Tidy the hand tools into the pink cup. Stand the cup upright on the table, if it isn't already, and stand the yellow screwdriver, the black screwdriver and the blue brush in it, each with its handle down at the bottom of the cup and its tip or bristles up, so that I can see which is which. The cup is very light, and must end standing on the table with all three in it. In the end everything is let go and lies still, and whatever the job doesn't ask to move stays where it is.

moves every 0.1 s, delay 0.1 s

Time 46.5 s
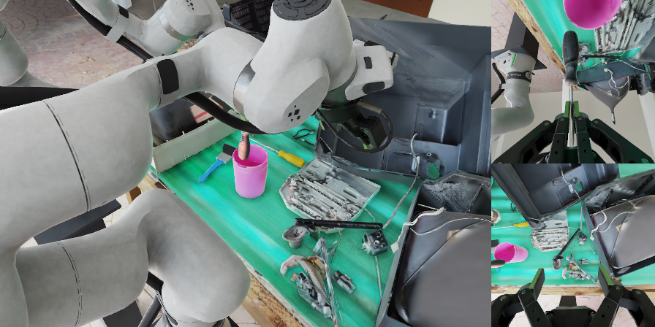C542 R553610387538586535569498428085e433573293 L504636438537564432587502550005e381546433

L496501496
L497501498
hold
hold
hold
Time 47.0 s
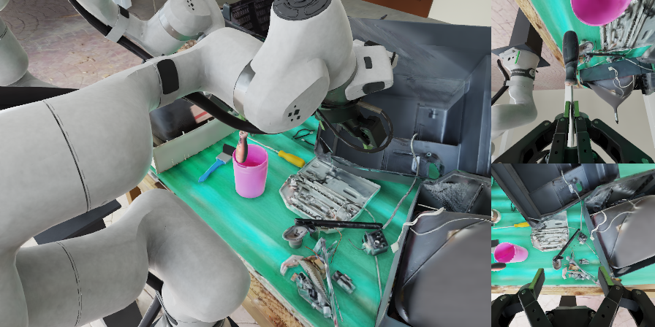C542 R553610387538586535569498428085e433573293 L503636436536562430587504548005e382546434

hold
L503501506
L507501510
L517502521
L527502531
L532509536
L534515535
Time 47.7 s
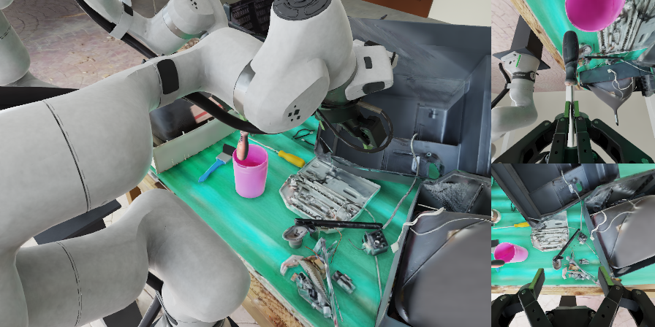C542 R553610387538586535569498428085e433573293 L505638442534564431588504547005e385546440

L528527525
L522535516
L517541508
L514544504
L511545502
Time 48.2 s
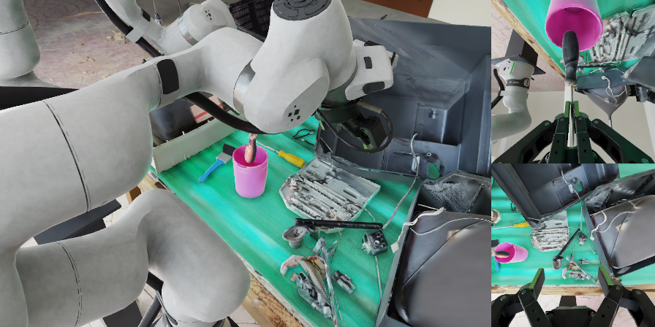C542 R553610387538586535569498428085e433573293 L510651449534563430588505548005e393548455

L509547501
L508545500
L507540500
L507532500
L507526501
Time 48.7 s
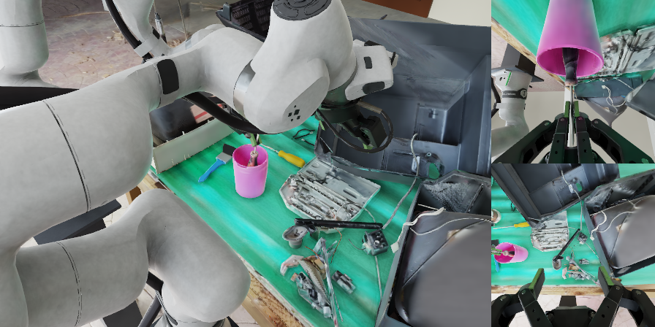C542 R553610387538586535569498428085e433573293 L511665449534562429588506547005e398552465

L506521501
L506517501
L506514502
L506512502
L506510502e507504502
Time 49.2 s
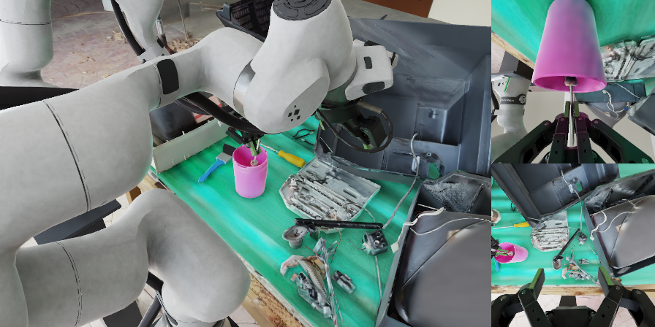C542 R553610387538586535569498428085e433573293 L511673448534562429588506547005e402555471

L506510503e507504502
L507507503
L508505503502498498495
L509504503501498498495
L509502503501498498495
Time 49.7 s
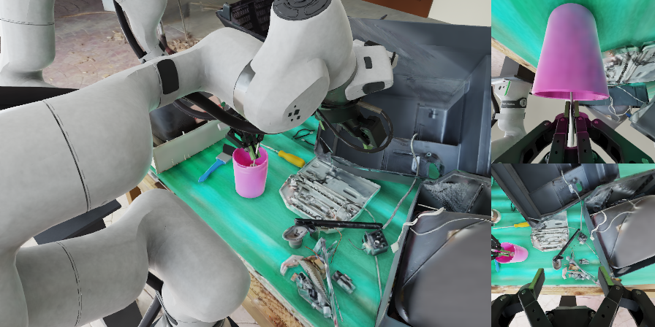C542 R553610387538586535569498428085e433573293 L510677448533562429588506547005e404556472

L509500503501497499495
L508500503501497499517
L508500503501497499517
L508500503501497499517
L508499502501498499508
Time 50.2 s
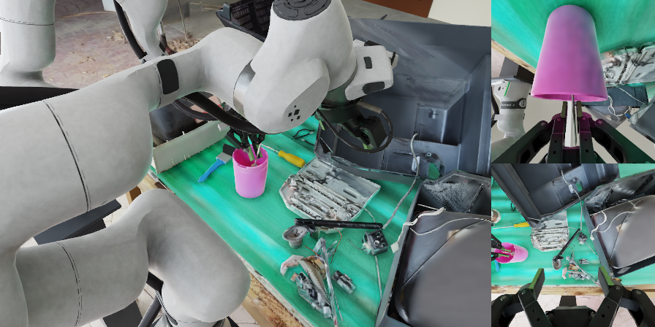C542 R553610387538586535569498428085e433573293 L511677449534563430588505547017e404556472

L506499501
L504499500
L502499500
hold
hold
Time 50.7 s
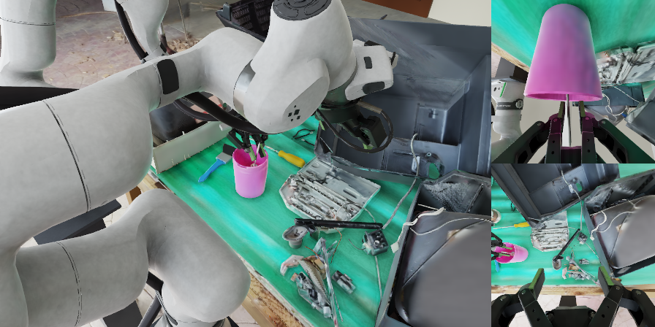C542 R553610387538586535569498428085e433573293 L513677449535563431587504548021e404556472

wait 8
L498497503
L497495505
L493488512
L489482519
L486476525502503498500
L483473527504505496500
L485475524508510494500
L486478520511514492500
